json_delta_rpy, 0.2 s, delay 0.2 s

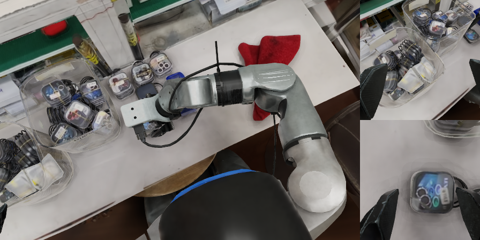R 244 60 40, -2 48 -88, 100 -2 -3, 59. L 166 349 254, 69 -41 -59, -50 -87 2, 82. Camera 101 30 719, 18 -7 -98, -34 -94 0

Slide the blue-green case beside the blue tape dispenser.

{"right": {"position": {"x": -0.9, "y": 0.3, "z": -0.1}, "rotation": {"roll": -0.2, "pitch": 0.1, "yaw": 0.0}, "grip": 0.71}}
